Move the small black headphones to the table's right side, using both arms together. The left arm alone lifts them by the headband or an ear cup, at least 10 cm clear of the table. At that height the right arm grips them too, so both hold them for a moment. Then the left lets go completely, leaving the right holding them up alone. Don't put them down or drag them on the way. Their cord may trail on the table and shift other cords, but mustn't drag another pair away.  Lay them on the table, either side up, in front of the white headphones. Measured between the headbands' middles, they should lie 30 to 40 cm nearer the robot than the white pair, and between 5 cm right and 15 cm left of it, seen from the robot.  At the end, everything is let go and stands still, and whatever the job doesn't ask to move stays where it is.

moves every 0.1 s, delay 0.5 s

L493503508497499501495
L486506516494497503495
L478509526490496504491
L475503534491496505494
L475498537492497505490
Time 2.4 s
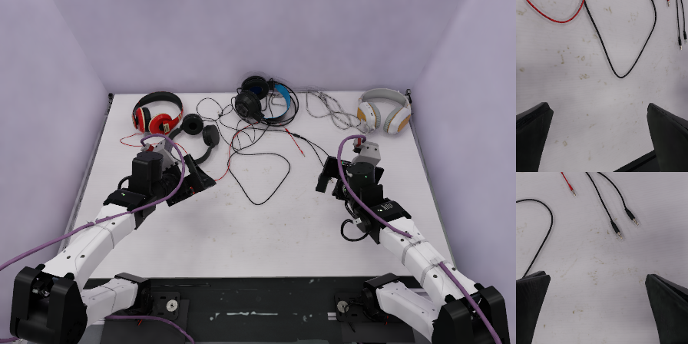C558 R552701369498552585597523488092 L457703366544560566579439503093

L475499535491498505493
L475501533490499505489
L473503532489499505493
L473504531489498505490
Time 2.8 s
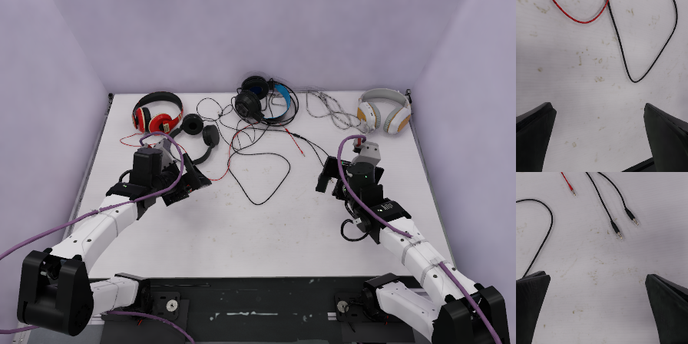C558 R552701369498552585597523488092 L452708370538568562581442514085

L473505531488498505494
L472505530488498506490
L470506530488497507493
L468507529487496507489
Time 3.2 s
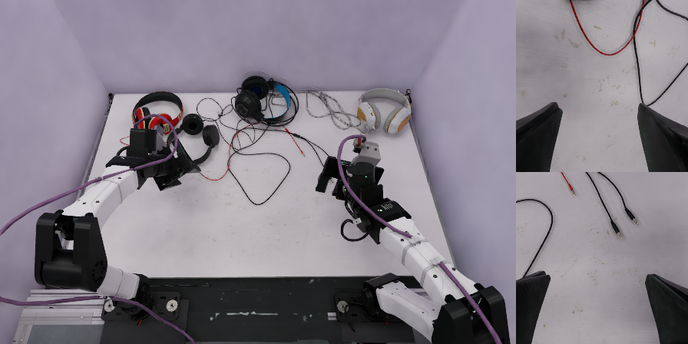C558 R552701369498552585597523488092 L444711382531577556582449525073

L468508527487496507493
L475505517490497506500
L477504512490498505494
L480502509491498505494
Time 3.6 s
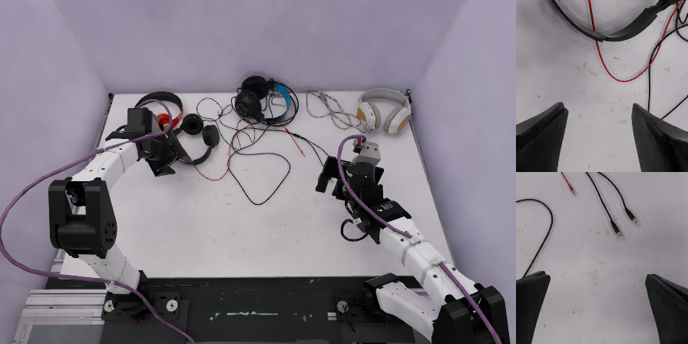C558 R552701369498552585597523488092 L437714393525585547583456535062

L479500514492498505495
L481501511493498505500
L483502506493499504495
L485500504494499503495
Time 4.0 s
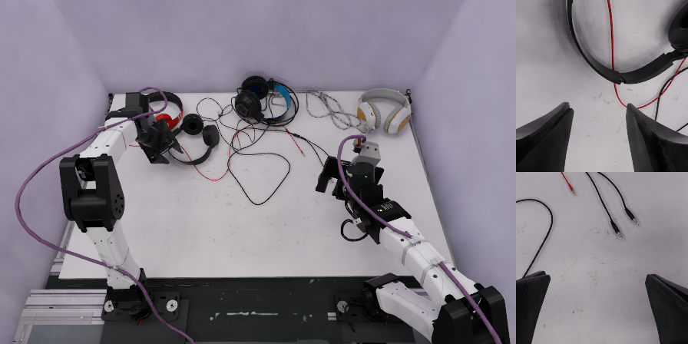C558 R552701369498552585597523488092 L429718402519591538583465543052

L486499505495500503500
L486499505496500503500
L487499505496500503500
L487499504496499503500
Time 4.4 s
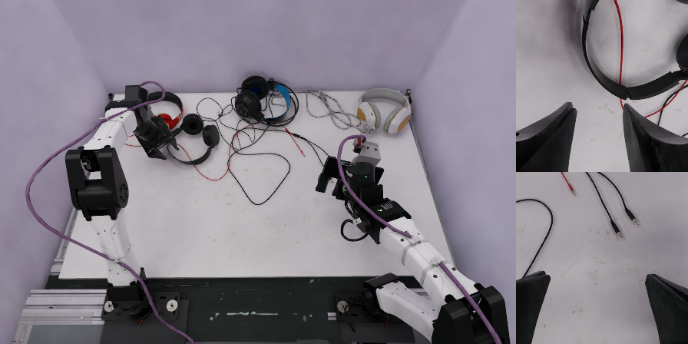C558 R552701369498552585597523488092 L426719407515594532583470548046

L487498504496499503500
L489498502497500502500
L491497500
L492497498
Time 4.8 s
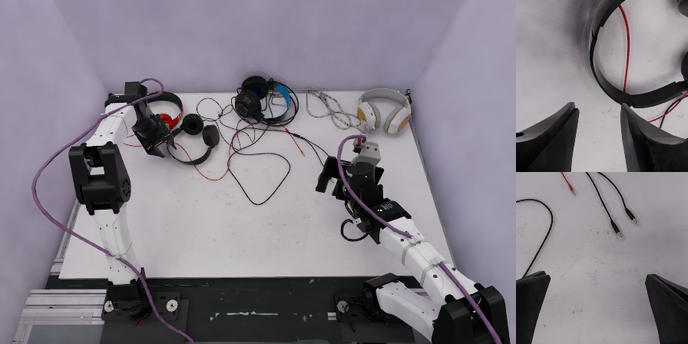C558 R552701369498552585597523488092 L423720409513595528583474550042

L493496499
L493496500
L494496501
L495498500
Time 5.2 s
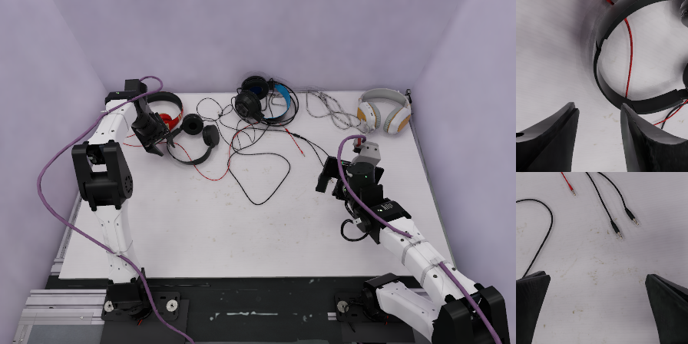C558 R552701369498552585597523488092 L422721411512596526582476551042

hold
hold
hold
hold
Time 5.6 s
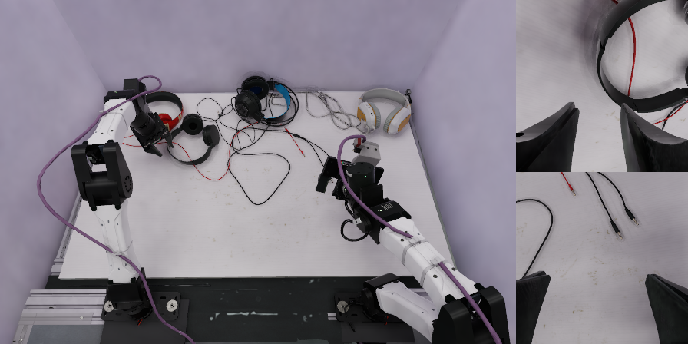C558 R552701369498552585597523488092 L421720411511596525583477551042

hold
hold
L502507504500501501500
L503515508500503502500
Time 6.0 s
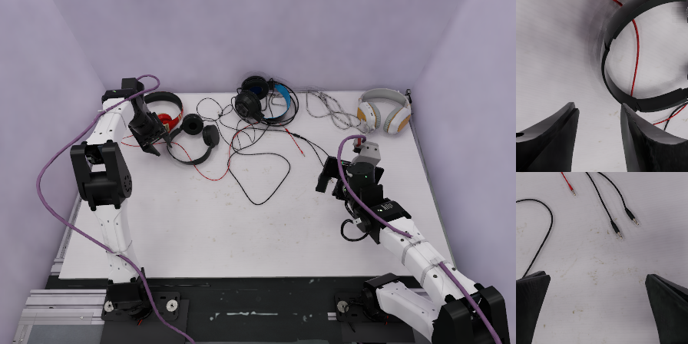C558 R552701369498552585597523488092 L420720410511596524583478551042

L503521510501504502494
L504522511501504502494
L504518512503504501500
L505514512503503501500
L505511511503503501500
L506510510503502501500
L506509510504502500500
L506508510504502500500
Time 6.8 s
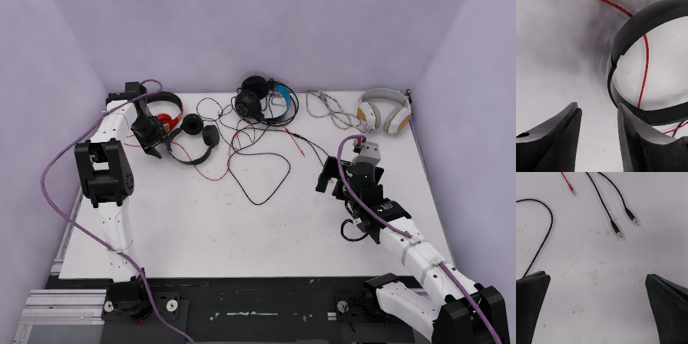C558 R552701369498552585597523488092 L419727412510597521584480550037

L506509509504501500500
L506510506
L506509504
L506508502
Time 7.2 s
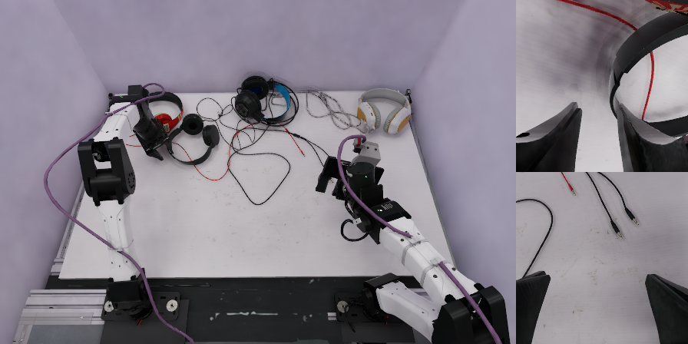C558 R552701369498552585597523488092 L419730412510597521585481549037

L506508500
L506508499
L506508499
L506507499
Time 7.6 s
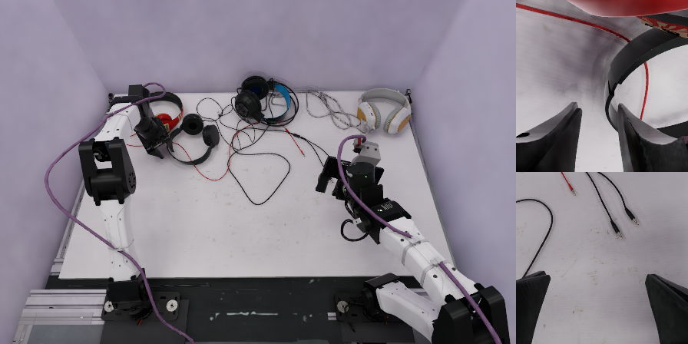C558 R552701369498552585597523488092 L419731415510597524585480548037

L504503500
L502501501
hold
hold
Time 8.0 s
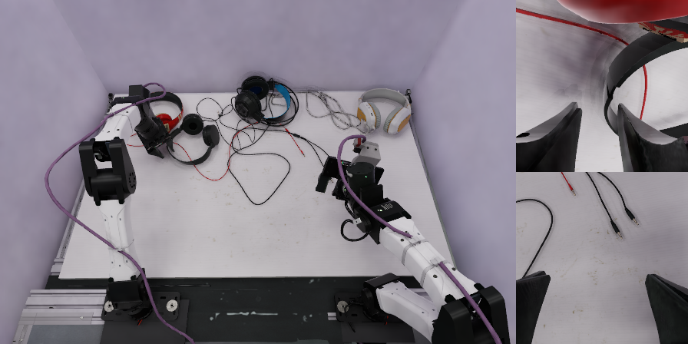C558 R552701369498552585597523488092 L420732415510597524585479548037

hold
hold
L500500499499500500463
L500500499499500500463
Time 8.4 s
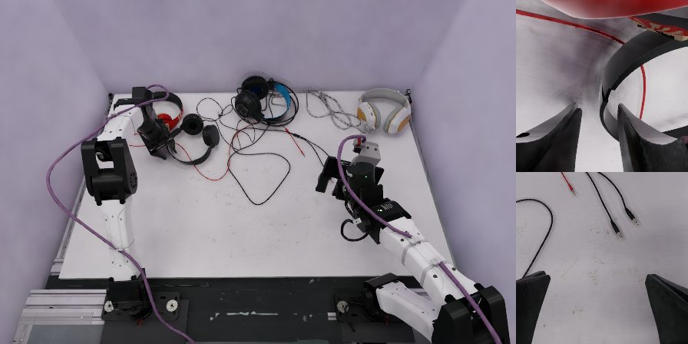C558 R552701369498552585597523488092 L421733415510596525586479547037

L500500499499500500478
hold
hold
hold
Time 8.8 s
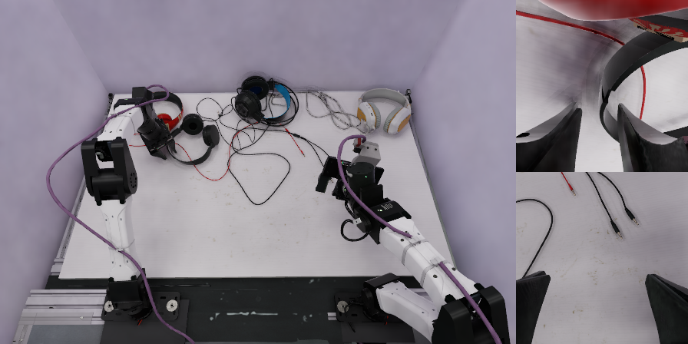C558 R552701369498552585597523488092 L421733415510596525586479547030

R495498499498502502500 L503488496
R490496497495504504500 L506477493
R483493495492506508494 L510465489500498500496
R478487496490509510494 L513452488502496500496
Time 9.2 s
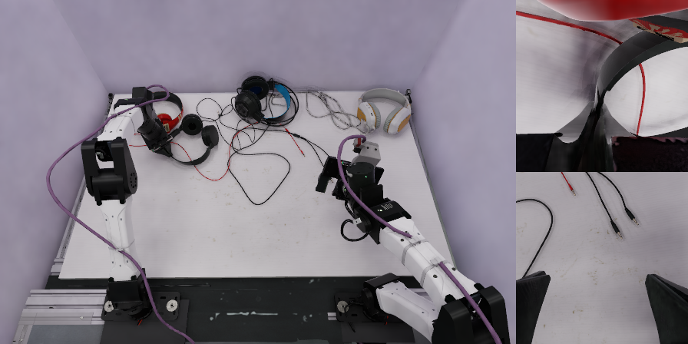C558 R552701369498552585597523488092 L421733415510596525586479547005

R477483497490511511491 L515441487504494500496
R478484495488513511495 L516431486506492499496
R480488493487513511493 L518428486508490499496
R481490492487514511500 L519430485508489498496
R481490491487514511493 L522439480507488498496
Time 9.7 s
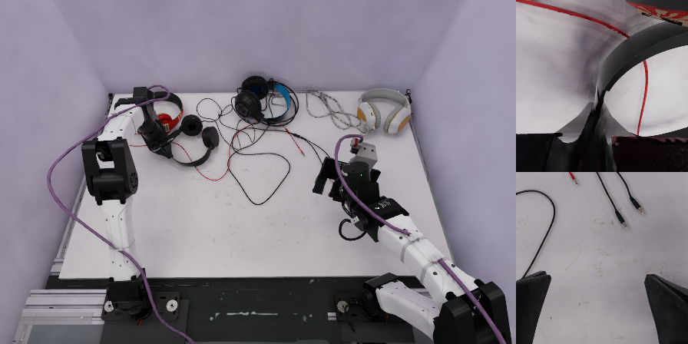C558 R547701367497558581595526485087 L422732413509597521585482549005

R480490491487513511500 L526448475506487498496
R480489491487513511493 L529457470505487498496
R479489491486513510500 L530462469506486498496
R478489490486513511493 L531467470507486498496
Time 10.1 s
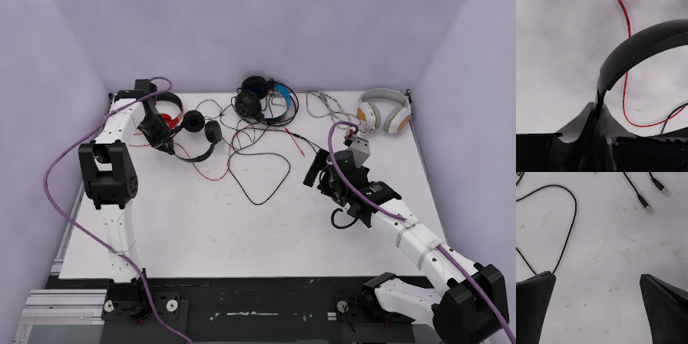C558 R539697366496567574590535474079 L427717409507597524582481554005

R476490489485512511500 L531470471508486498496
R476490488485512511493 L531473474509485498496
R476490488485511511500 L531474476510485497496
R475490487485511512494 L531475478511485497496
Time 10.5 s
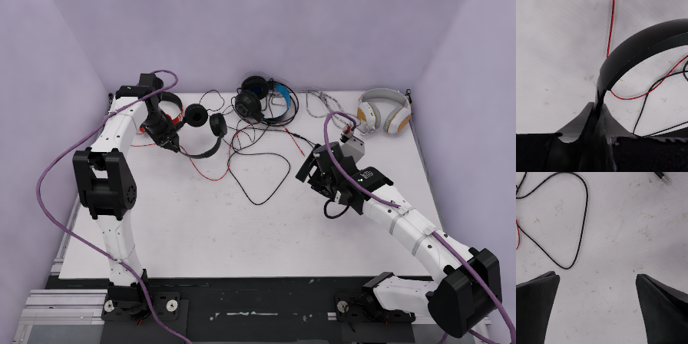C558 R533695365496574568583540462072 L435708402505597525578480560005

R476491487485511512500 L530476479511485497496
R475490486485511512493 L530476480511485497496
R474490487485510511495 L530477480511484497496
R474490487485510511493 L530479479511484497496
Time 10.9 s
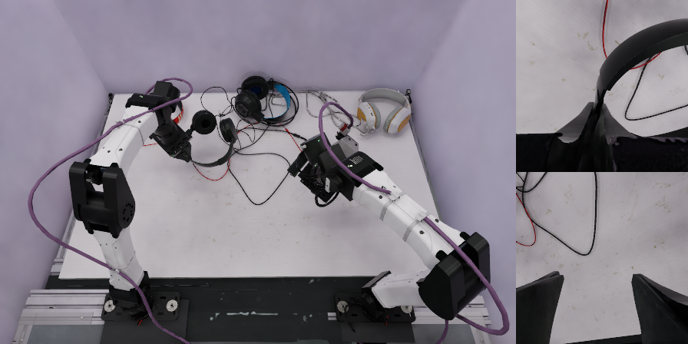C558 R526691363494581559574542448064 L445704389503597525572481567005

R474490487485510511500 L529479477510484497496
R474490486484511511493 L528480476510484497496
R475490486484510511500 L525480476509484497496
R482492488488508508500 L514483483507486498496
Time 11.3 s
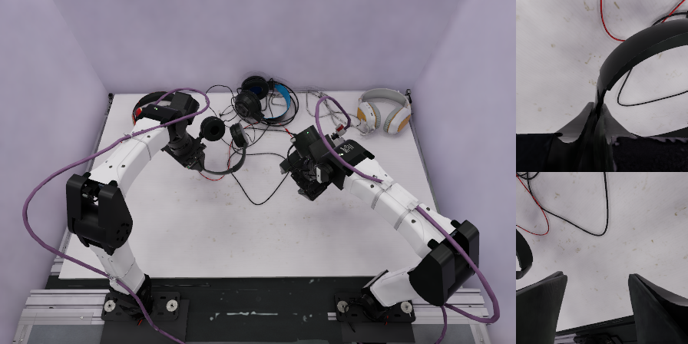C558 R517688361489587548562544435056 L457701378500596528564479574005

R484494489489507507500 L510484485507486498496
R486494489490506506500 L508486487506487498496
R484493491490506506500 L507485487507488499496
R486494492492505505500 L507485488506490499496
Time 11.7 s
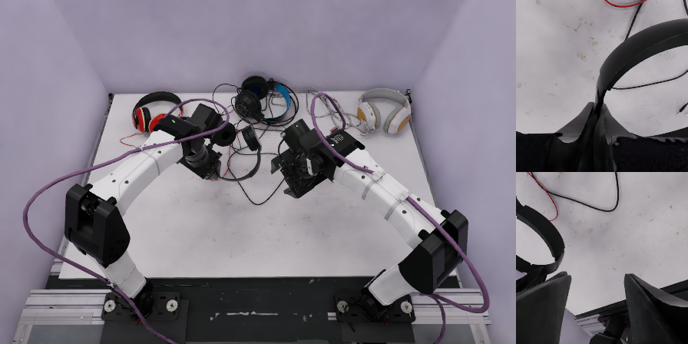C558 R509685359483591538551542425048 L469698370498595532557474578005

R489495492493504504493 L504484490506492499496
R491496493494503503493 L501484494507492498496
R492495494494503502500 L501483497507493498496
R492496495495502502500 L501483498507493498496
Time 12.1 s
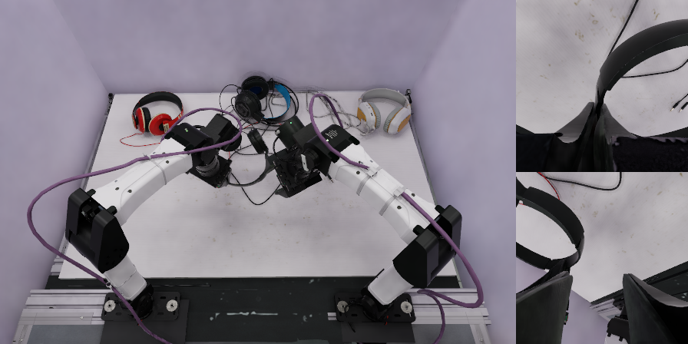C558 R505684358478592532543539419048 L474698364496594533550473582005

R492496494495502502500 L501483497507494498496
R493497494495502501500 L502482497507495498496
R493496494495501501500 L502482498507495498496
R494497495496501501500 L499482501507495498496
